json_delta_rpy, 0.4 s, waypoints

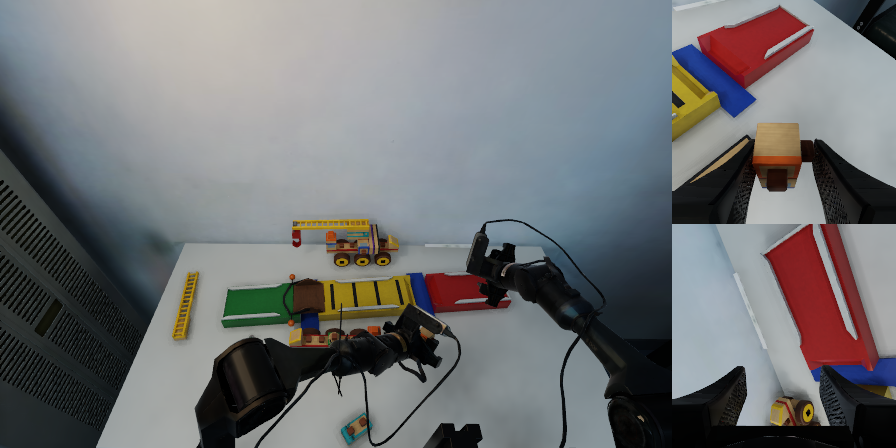R 386 -272 189, 64 0 -77, -73 33 -60, 55. L 255 -115 111, 44 -64 -63, -71 -68 20, 42. Camera -112 80 872, 70 2 -72, 1 -100 -1

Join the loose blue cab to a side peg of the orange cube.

{"right": {"position": {"x": -16.7, "y": 4.4, "z": 58.9}, "rotation": {"roll": -21.6, "pitch": -16.9, "yaw": 19.8}}, "left": {"position": {"x": 8.4, "y": 36.1, "z": 92.6}, "rotation": {"roll": -8.4, "pitch": 18.0, "yaw": 5.4}, "grip": 0.00}}
